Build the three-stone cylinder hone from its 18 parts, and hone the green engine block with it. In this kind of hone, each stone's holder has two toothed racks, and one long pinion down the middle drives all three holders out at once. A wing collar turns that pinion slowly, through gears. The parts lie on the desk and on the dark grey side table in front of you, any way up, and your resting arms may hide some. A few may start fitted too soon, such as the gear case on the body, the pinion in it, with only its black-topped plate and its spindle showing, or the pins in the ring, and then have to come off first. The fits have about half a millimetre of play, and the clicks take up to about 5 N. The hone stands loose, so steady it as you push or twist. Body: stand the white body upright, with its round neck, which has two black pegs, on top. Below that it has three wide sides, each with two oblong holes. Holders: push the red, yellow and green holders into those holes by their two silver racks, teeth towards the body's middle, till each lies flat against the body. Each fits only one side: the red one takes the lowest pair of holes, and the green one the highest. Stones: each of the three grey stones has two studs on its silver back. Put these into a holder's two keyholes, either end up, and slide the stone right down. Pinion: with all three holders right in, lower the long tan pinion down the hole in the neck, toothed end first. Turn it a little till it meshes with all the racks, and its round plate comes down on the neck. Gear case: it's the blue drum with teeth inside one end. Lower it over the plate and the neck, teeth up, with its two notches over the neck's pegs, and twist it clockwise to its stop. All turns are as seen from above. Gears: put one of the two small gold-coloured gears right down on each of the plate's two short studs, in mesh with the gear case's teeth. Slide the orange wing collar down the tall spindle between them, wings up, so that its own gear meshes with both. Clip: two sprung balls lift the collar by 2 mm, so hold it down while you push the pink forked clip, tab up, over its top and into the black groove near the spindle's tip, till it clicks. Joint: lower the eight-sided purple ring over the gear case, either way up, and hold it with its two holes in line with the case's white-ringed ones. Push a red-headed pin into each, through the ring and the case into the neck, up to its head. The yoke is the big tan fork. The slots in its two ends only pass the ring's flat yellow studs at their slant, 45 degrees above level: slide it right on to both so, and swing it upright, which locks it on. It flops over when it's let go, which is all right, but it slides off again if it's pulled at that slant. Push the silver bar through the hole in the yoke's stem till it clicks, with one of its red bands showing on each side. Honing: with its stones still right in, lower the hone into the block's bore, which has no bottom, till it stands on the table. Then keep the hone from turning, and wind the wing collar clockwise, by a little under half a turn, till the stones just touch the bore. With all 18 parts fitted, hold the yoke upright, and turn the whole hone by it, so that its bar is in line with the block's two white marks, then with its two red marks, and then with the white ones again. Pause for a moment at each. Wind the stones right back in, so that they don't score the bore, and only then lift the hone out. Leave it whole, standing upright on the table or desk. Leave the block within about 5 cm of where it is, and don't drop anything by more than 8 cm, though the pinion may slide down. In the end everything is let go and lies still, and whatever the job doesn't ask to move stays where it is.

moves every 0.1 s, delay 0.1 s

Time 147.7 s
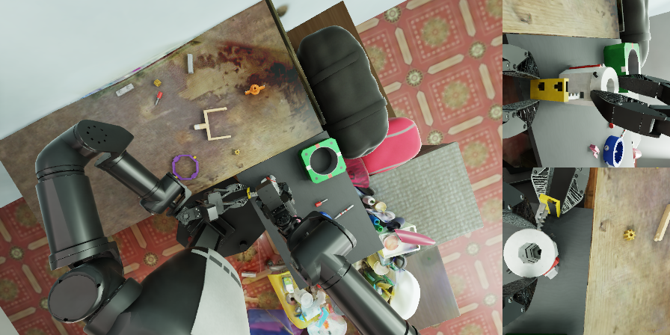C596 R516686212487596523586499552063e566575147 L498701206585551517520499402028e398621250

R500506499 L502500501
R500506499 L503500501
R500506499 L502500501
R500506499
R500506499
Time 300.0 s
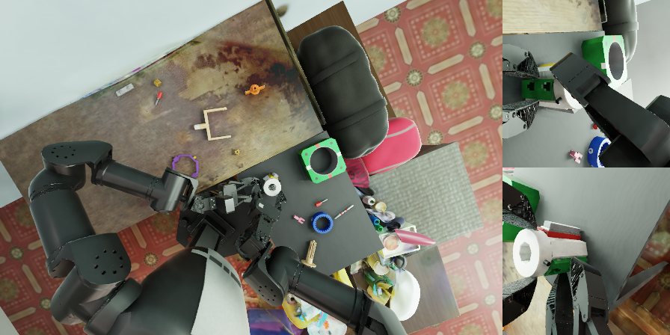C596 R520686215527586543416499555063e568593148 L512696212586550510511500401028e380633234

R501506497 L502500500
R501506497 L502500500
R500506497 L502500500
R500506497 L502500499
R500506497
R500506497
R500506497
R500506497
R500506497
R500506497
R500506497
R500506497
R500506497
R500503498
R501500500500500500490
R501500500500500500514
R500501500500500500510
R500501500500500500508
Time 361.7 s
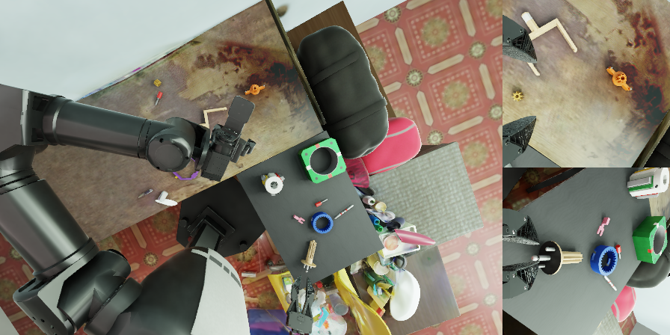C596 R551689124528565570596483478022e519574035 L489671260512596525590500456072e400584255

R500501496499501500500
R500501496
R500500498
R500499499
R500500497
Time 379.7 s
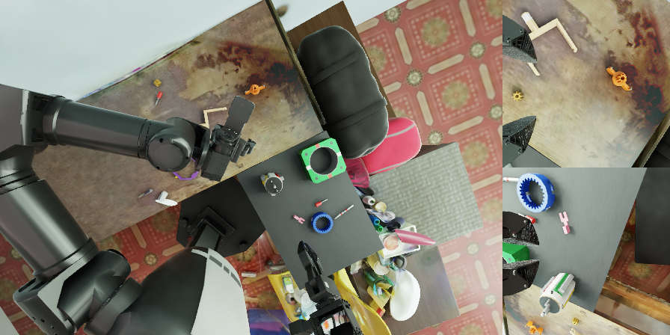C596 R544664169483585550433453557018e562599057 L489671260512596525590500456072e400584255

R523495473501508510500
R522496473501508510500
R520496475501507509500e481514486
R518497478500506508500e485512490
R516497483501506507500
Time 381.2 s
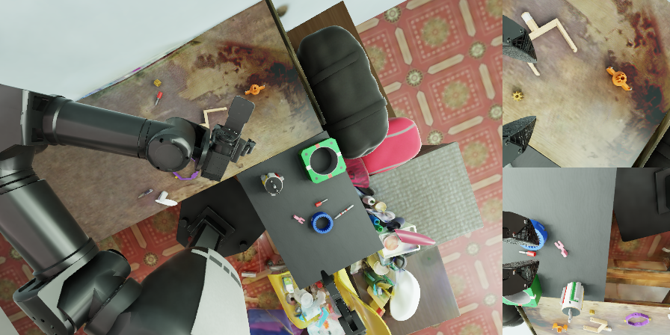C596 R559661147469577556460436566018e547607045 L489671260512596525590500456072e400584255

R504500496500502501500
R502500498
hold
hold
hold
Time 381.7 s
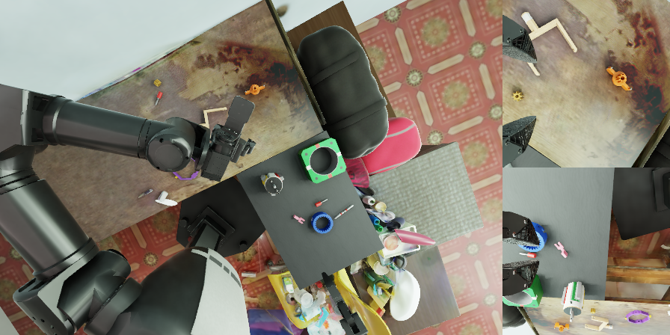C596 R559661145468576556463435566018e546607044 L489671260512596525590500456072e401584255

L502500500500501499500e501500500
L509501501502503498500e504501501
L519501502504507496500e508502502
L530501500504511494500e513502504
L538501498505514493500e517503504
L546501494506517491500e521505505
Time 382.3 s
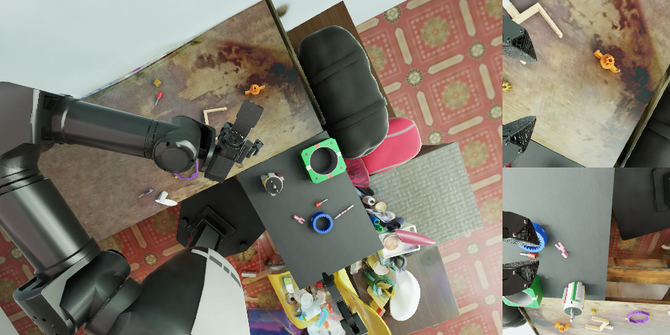C596 R559661145469576556463435567018e546607044 L499671261522593528583497445072e404585256

L552502486506521490500e524508505
L555503480506523490500e527510505
L558504471506526490500e530513504
L559506463506528490500e532516503
L557507454504529490500e533519501
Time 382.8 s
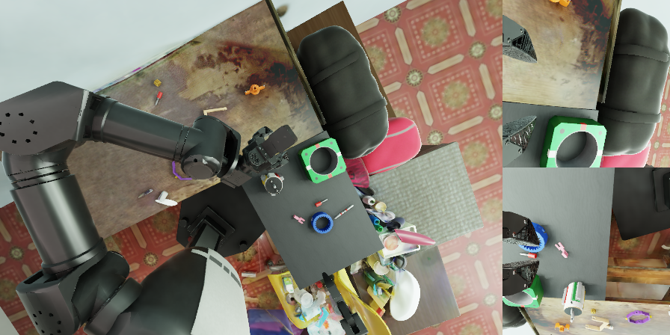C596 R560661145469576556463435567018e546607044 L527672252550583523552492415072e417590258

L552509446503530491500e534522499
L547511442503530492500e534524497
L542513438502529493500e534527495
L536514437502528494500e533529492
L530515437502527495500e532531490
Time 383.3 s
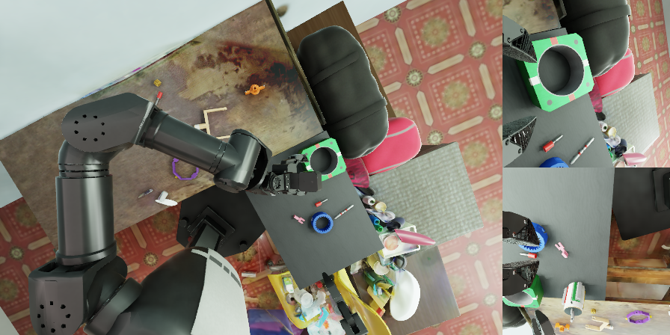C596 R560661145469576556463435567018e546607044 L551677224568573496499495400072e433602256

L525515439501525496500e530531487
L521516443501523497500e528532485
L517516448501520498500e525531483
L513515453500517499500e522530482
L511514458500515499500e519528481
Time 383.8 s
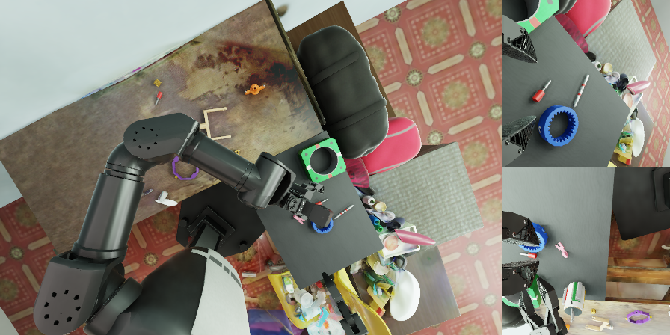C596 R560661145469576556463435567018e546607044 L562685196565570470457500410072e447617250

L509513464500512500500e517526481
L507512469499510501500e515524481
L506509474499508501500e512521483
L505508479500506501500e510517485
L504506483499504501500e508513487
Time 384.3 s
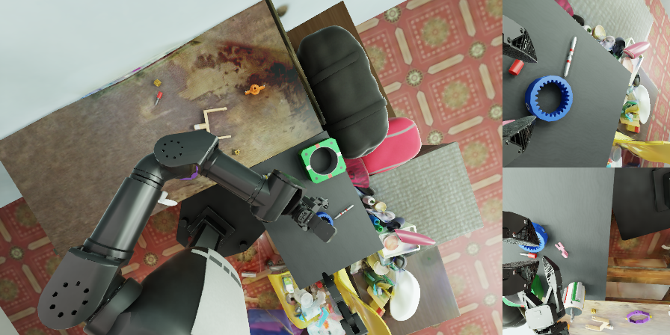C596 R560661145469576556463435567018e546607044 L565692181557571458440501420072e454628241

L503504488499503501500e505510490
L502503493e503506494
L501500495e502502497
L500500498
hold
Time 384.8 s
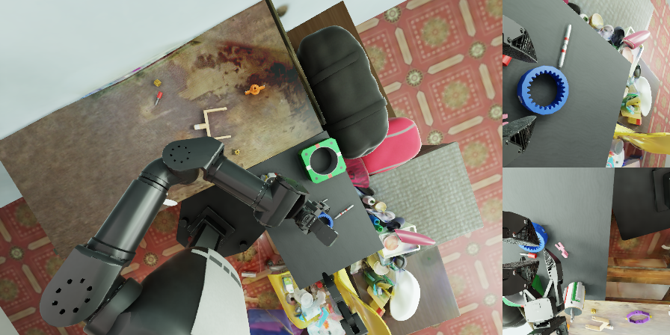C596 R560661145469576556463435567018e546607044 L566694178555571456438500422072e457632237

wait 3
L500499499500500500521
L500499499500500500521
L501499499500500500517
L501500499500500500507
hold
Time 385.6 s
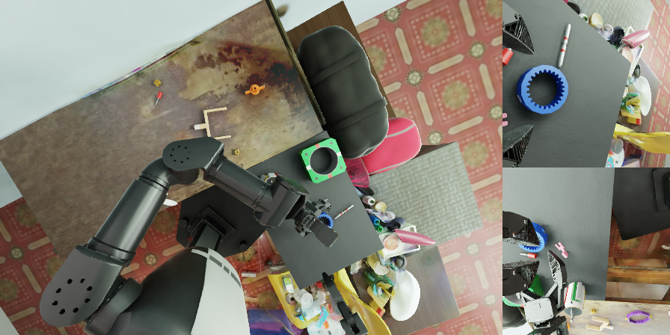C596 R560661145469576556463435567018e546607044 L566694177555571456437500422092e457632237

hold
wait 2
L503504497
L506508494
L504507495
L503508495
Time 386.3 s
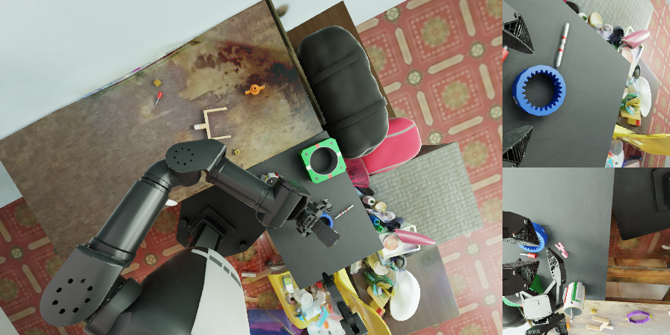C596 R560661145469576556463435567018e546607044 L568695176555571456438500422093e458633236

L506510494
L505510492499501500500
L504510493
L504510495
L503509494
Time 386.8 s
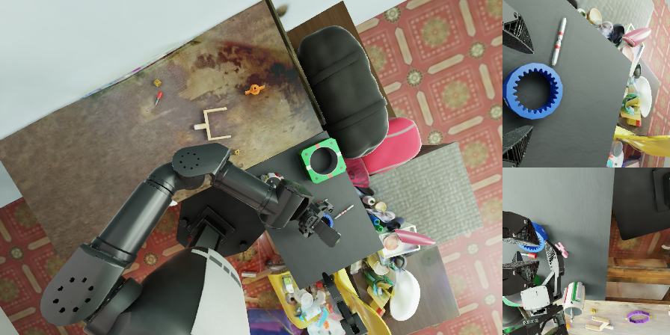C596 R560661145469576556463435567018e546607044 L571699174555571456438500422093e460634233

L504507494
L504507495
L502505496
L500503497500500500460
L499502498500500500460
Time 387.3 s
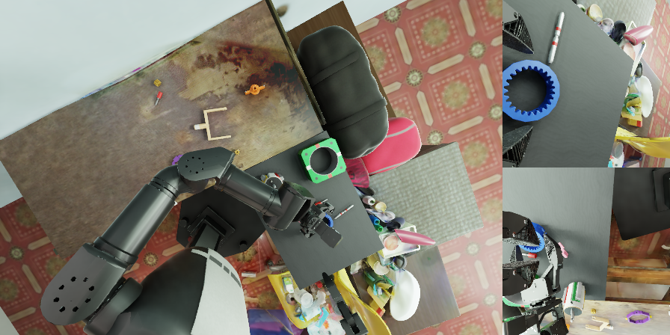C596 R560661145469576556463435567018e546607044 L573702172555571456438500422091e462635231

L499501499500500500460
L499500499500501500460
L499500499500501500460
L500500499500500500460
L500494500
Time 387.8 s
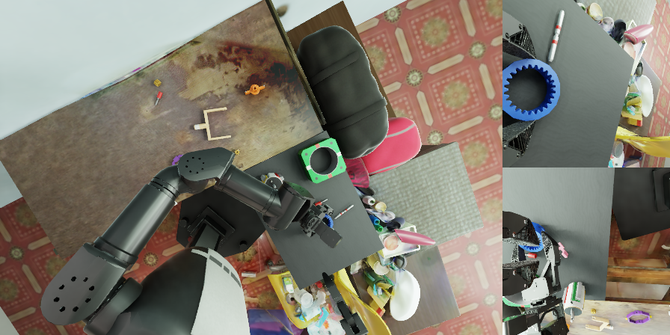C596 R560661145469576556463435567018e546607044 L573702172555571455437500422078e462635231

L500488500
L502488501
L502488503
L500487502
L502484502e502489507
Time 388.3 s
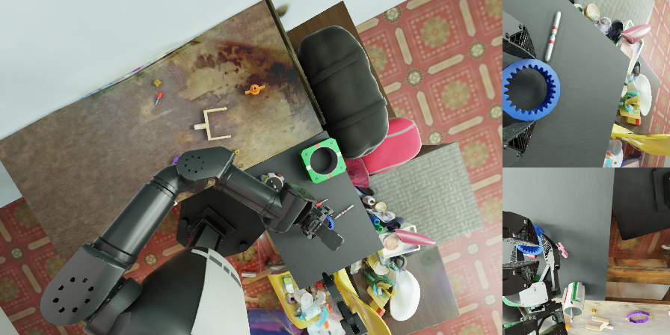C596 R560661145469576556463435567018e546607044 L572698171555571455437499422078e463634231

L502489502e502491505
L502496503
L500501502
hold
R499501503500501502540 L498495504
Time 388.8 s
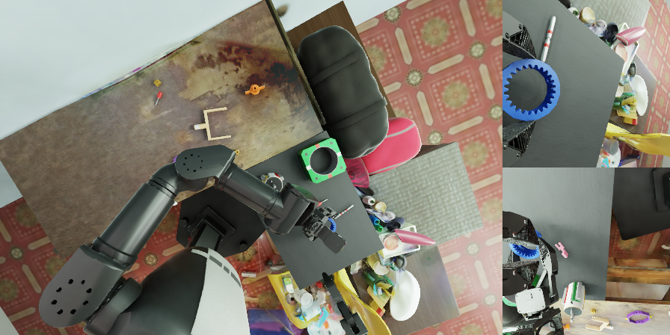C596 R560661145469576556463435567018e546607044 L573695171555571455437499422078e463631233

R497502506499502503540 L496490507501500499490
R495504507499502504540 L496486509502500498490
R493504507499501505540 L496486509
R494503506499501504534 L497488507
R496504505499501504523 L497488507502499499490
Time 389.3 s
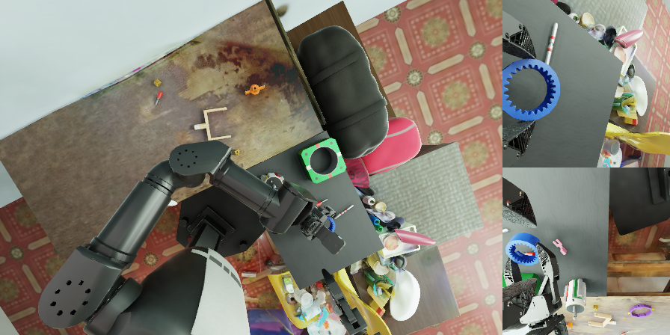C596 R559662148466575557469434569075e547607045 L570690174556571456437501422078e461630236

R495504506499502504510 L496488508
R495504507499502504500 L496486507501500498490
R493504506499501504500 L496486509
R493504507499502505500 L495486508502500499490
R493503507499502505500 L496486509
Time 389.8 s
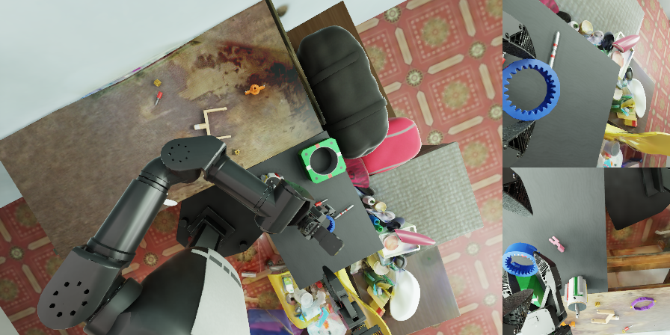C596 R557664151464574557476433571092e549606046 L568685177557571459438504422078e458627239

R494503506499501504500 L496486508501499498490
R494504507499501504500 L495488509
R494504507499502504500 L494489509501499499490e493491509
R493504507499502505500 L494489510e494490509
R493503507500502505500 L494489510502499499490
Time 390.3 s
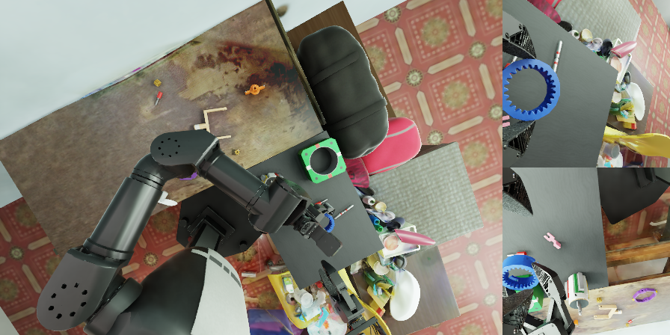C596 R555665155461572558484433573092e551605047 L565679181558571461439507421078e455624243

R494504507499502504500 L493489509
R494504507499502504500 L494487509502499499490
R492504507499501505500 L494488510
R494503505499501504500 L495490507
R496503505499502504500 L494491509501498499490
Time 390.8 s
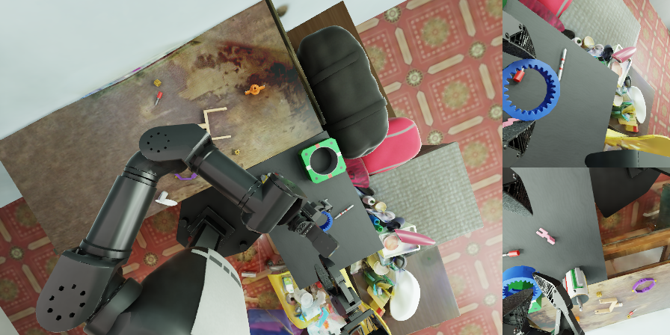C596 R553667158458569558492433574092e553604049 L561675185559572463440509421078e452622246

R495504506499502504500 L492491510
R494505507499502504500 L492491510500498499490
R494504507499502505500 L492492510501497499490
R493503507499502505500 L492491510
R494504506499502504500 L491491509500498500490
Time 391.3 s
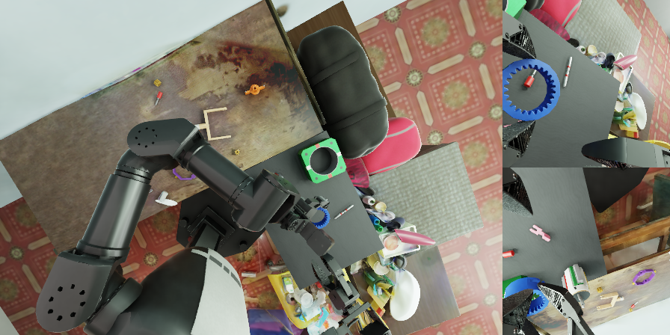C596 R551668162456567559501434575092e556603051 L557671190562571467443511419078e448620248

R494504506499501504500 L491491511
R494503506500501504500 L494492509501498499490
R496504506499502504500 L492493509500497499490
R496505506499502504500 L491493508500497500490
R495504506499502504500 L490494511500496500490
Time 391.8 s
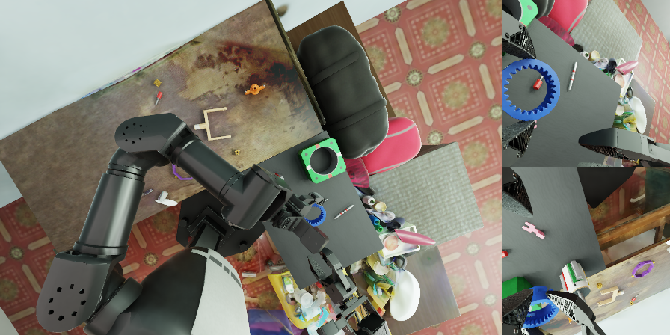C596 R549670165453565560508435576092e558602053 L552668194563572469446511417078e443620250

R495504506499502505500 L491493510500496500490
R494504506499502505500 L490494510500497500490
R496505506498503504500 L490493510500497499490
R495504506499502504500 L490494511500496500490
R493503506500501504500 L491495509499497500490
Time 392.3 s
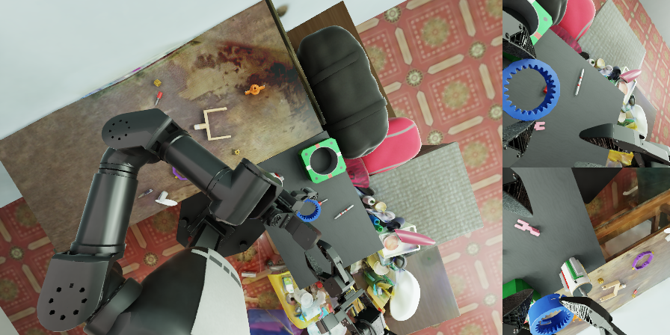C596 R547672169451562562516437576092e561601055 L547665199564572473451511413078e437619252

R495505506499502504500 L491495508499496500490
R496505507498503505500 L489497509499495500490
R495504507499502505500 L489496509499495500490
R495505507499502505500 L489496510499495500490
R495506506498503505500 L489496510499495500490
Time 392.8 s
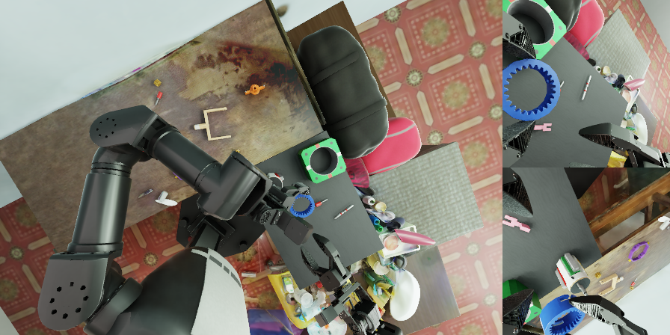C596 R545673173449558563524440576092e564600059 L542663203566572477458510410078e431619253

R495506506498503504500 L489497510499495500490
R494504506499502504500 L490497509499496499490
R492503508499502505500 L489498509499495499490
R494505508499502506500 L488500509498494500490
R494506508499502506500 L488500508498494500490
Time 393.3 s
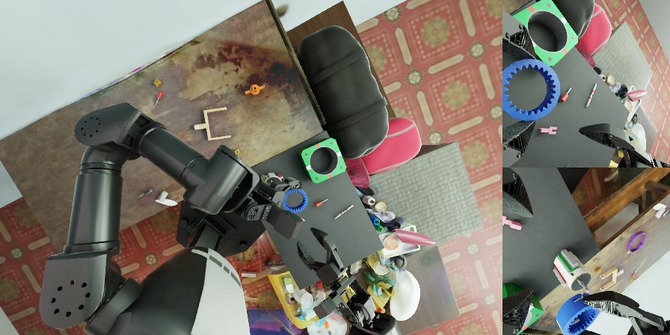C596 R543675177447555565533443575092e567599063 L536662208568571482466508406078e424620254

R495507507498503505500 L488500509498493500490
R494507507498503505500 L487500508498494500490
R493505508499503505500 L488500508498494500490
R494506509498503506500 L489502508498494500490
R493507510498503507500 L490504507498494500490
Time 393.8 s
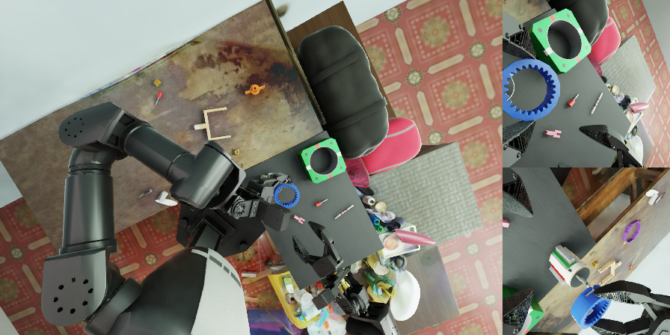C596 R540677181446551567543449574092e571598069 L530663211569571487477505403078e416620254

R493508510498504507500 L489505506498494500490
R493508510498504507500 L489505506498494500490
R494507508498503506500 L491504505498495500490
R494507508498503506500 L493504504499497500490
R493507509499503506500 L494505503499498500490
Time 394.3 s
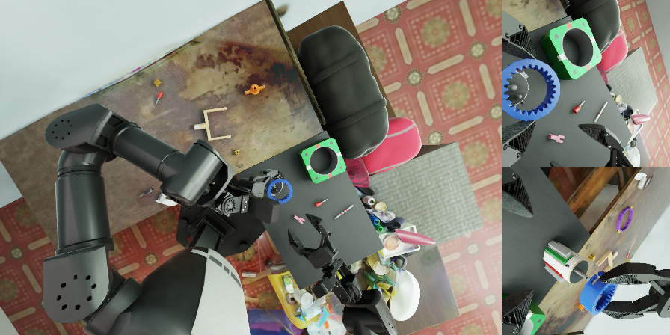C596 R537679187445546569554456572092e575598076 L525665214570571491486501401078e409621253

R492508510498503507500 L495506503499497500490
R493508510498504507500 L495506502499497500490
R495506508499503505500 L496505502
R494505509499503506500 L498506502
R494505512499504507500 L499507500
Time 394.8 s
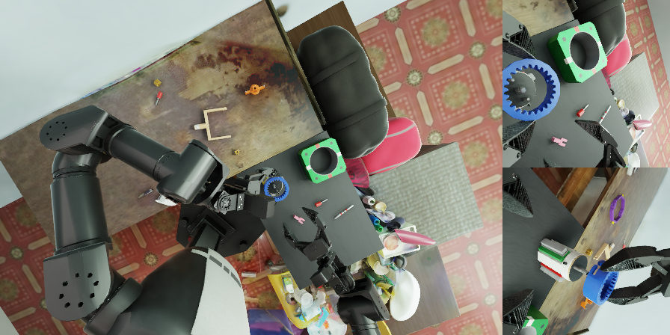C596 R534682192444542572563465569092e577600084 L523668216571570493489501401078e405621252

R493507511498504507500 L499508499
R493507511498503506500 L499509499
R494505509499502505500 L499507499
R494504510499503506500 L499506499
R494506511499504507500 L500504500
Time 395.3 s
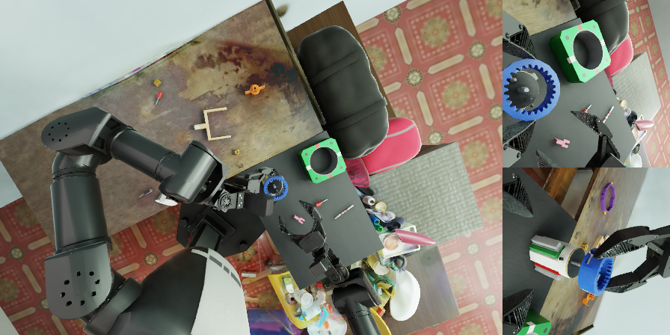C596 R531685198445537575571474566092e579603091 L523671216571570493489501401078e404622251

R493506511499504506500 L499504500
R494506510498504506500 L500504500
R494505510499503506500 L499504500
R497503506500501503500 L500503500
R497504505499501502500
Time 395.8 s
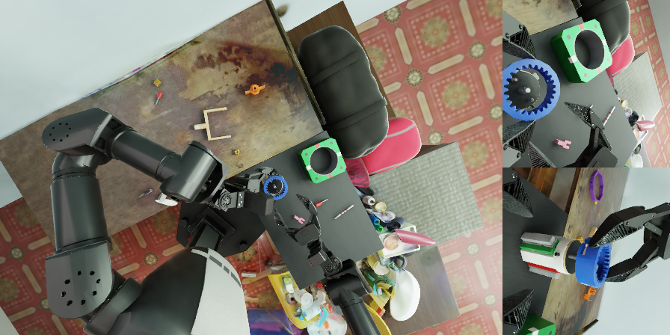C596 R529687203446532577577484561092e579607097 L523672216571570493489501401078e404623251

R497503507499502503500
R496503507499502504500
R497503506499502504500
R496503506500502503500
R496502506500502503500
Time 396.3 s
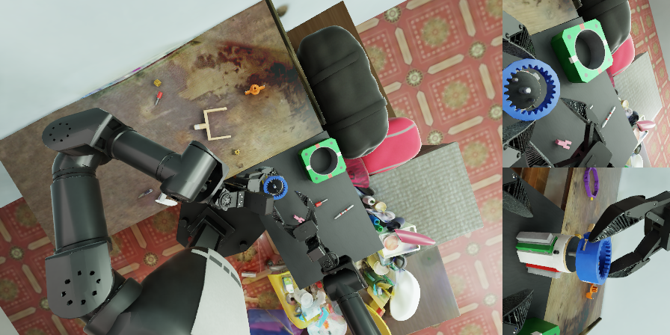C596 R527689206447530579580489559092e579610100 L523673216571570493489500401078e404623251

R497502505500502503500
R498502505500501502500
R498502504499501502500
R498501504
R498501503500501502500
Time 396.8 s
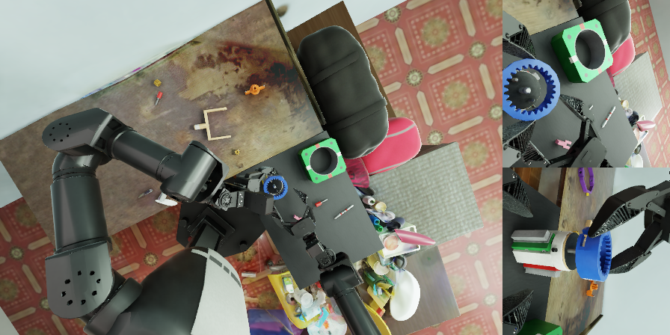C596 R526690208448529580582493556092e579612102 L523673216571570493489500401078e404623251

R498501503
R499502503500501501500
R499500503500501501500
R499500503500501502500
R498500503
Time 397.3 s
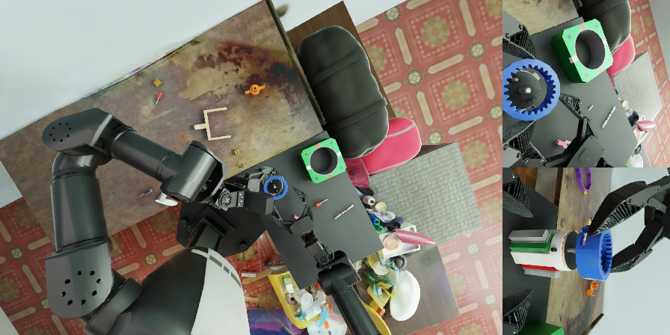C596 R526690209448528581583496555092e578613103 L523673216571570493489500401078e404623251

R498501502
R499501503500501501500
R499501503
R498501503500501501500
R499500503500501502500
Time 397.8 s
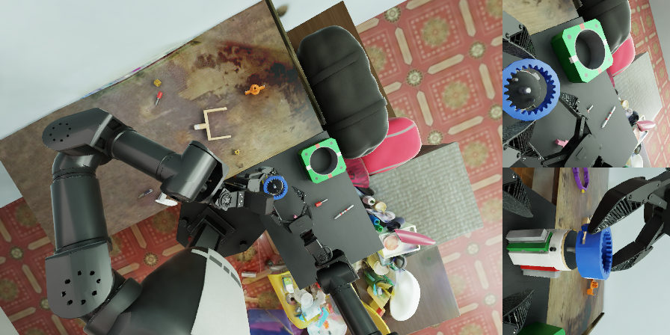C596 R525691210449527581584498554092e578614104 L523673216571570493489500401078e404623251

R499500503
R499501502
R499501502
hold
hold
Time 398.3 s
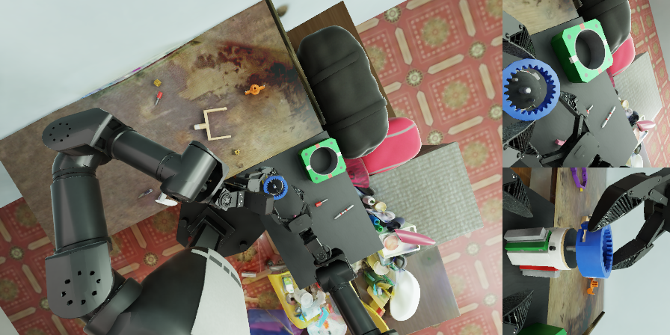C596 R525691211449526582585499553092e578615105 L523673216571570493489500401078e404623251

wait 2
R495502508500500501500
R491504515
R488505517
R490506516
R493504510
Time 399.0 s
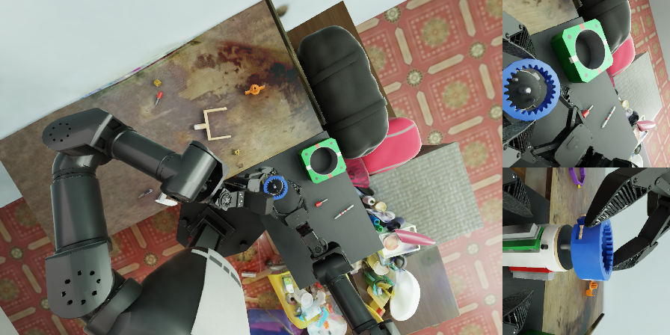C596 R521693217448526582585500553092e577618110 L523673216571570493489500401078e404623251

R495503509
R495504509
R495502507
R498501503499501500460
R500501501499501500460
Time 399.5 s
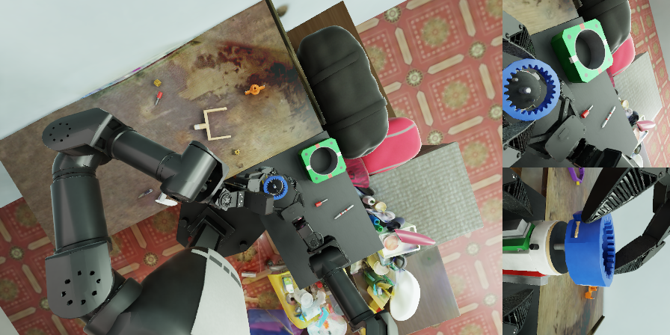C596 R519694221449526582585500553089e576620114 L523673216571571493489500401078e404623251

R499499500500500500460
R500499500501500500460
R500499500501500500460
R500499500500500500460
R501499501500507500490
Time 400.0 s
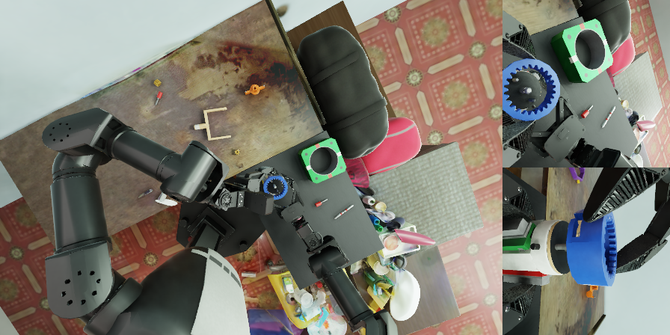C596 R518695221449526582585500553075e576620114 L523673216571570493489500401078e404623251

R503498501500515500490
R500498498500517501490
R498498497500516501490
R498498498500516501490
R498498499500517501490
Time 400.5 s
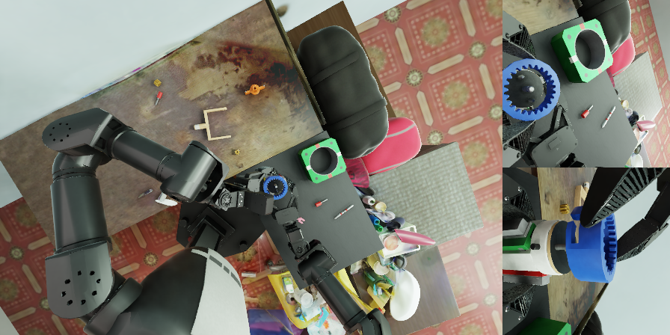C596 R521695221474527593596499527075e575622111 L523673216571570493489500401078e404623251

R498498499501517501490
R497498499501516501490
R496499499500516501490
R496498499500516501490
R496498498501516501490
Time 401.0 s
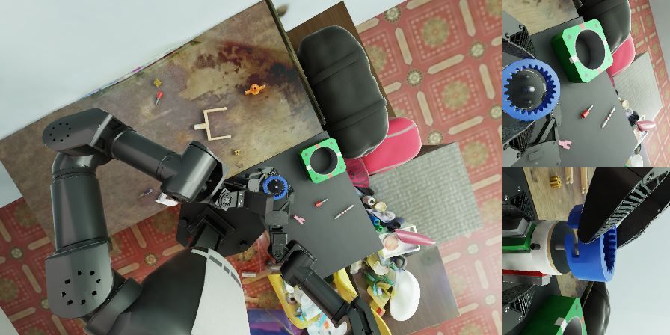C596 R523695221505527596600498495075e572629113 L523673216571570493489500401078e404623251

R497499499501517501490
R496500500501509502490
R494501501
R500502500
R500503500
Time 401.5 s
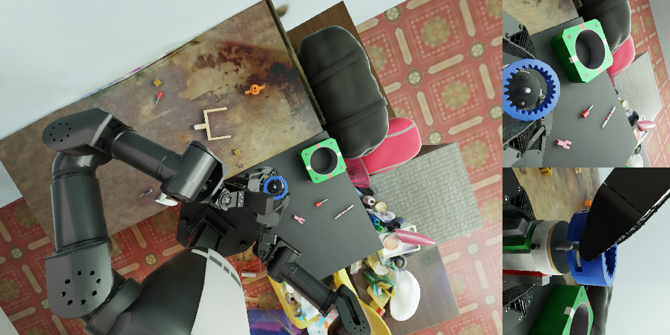C596 R522695221522526594597500478076e567636116 L523673216571570493489500401078e404623251

R500504500
R500505500
R500505500
R500505499
R500505498
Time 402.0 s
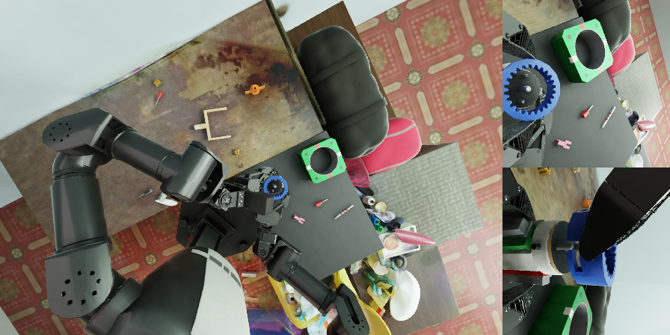C596 R522695221522525594597501477075e567637116 L523673216571570493489500401078e404623251

R500505498
R500505498
R500505498
R500505498
R500505498
R500505498
R500505498
R500505498
R500505498
R500505498
R500505498 L500504500
R500505498 L499508500
R500505498 L499507499
R500505498 L499507500
R500505498 L499507502499500501490
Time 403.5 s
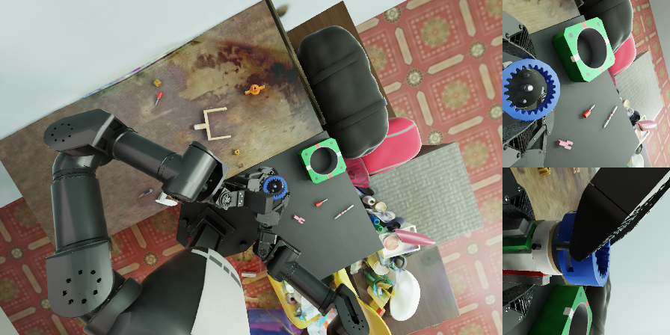C596 R522695221522525594597501478075e567637116 L523675216571570493489500401078e404624250

R500505498 L498507500
R500505498 L499507501
R500505498 L499507500
R500505498 L499505500
R500505498 L500505501
